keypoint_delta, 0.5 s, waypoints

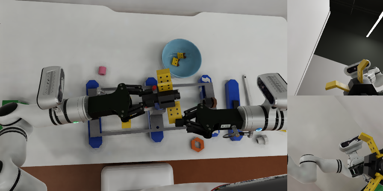R 175 543 76, -98 17 -4, 8 62 78, 4. L 100 540 125, 94 -31 13, 2 -33 -94, 22. Camera 892, 16 96 23, 99 -17 0

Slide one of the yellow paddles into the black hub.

R488505497500501506500495498 L500501500500507520501493478
